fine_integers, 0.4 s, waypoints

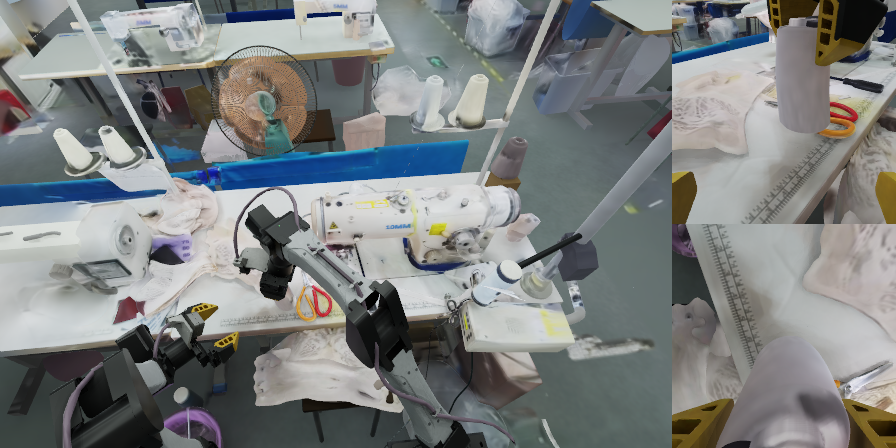R 384 104 137, 10 24 -96, 97 -26 3, 50. L 303 234 107, 63 -77 -12, -77 -63 2, 90. Camera -52 -22 871, 64 -4 -77, -8 -100 -2
38353,10384,13711,-23628,-18273,-3450,5044,30322,23442,10664,18152,-8371,15886,8963

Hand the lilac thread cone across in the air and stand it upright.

38326,3873,15854,-25932,-15712,-3631,3576,31664,17221,9744,16685,-10816,14010,8958
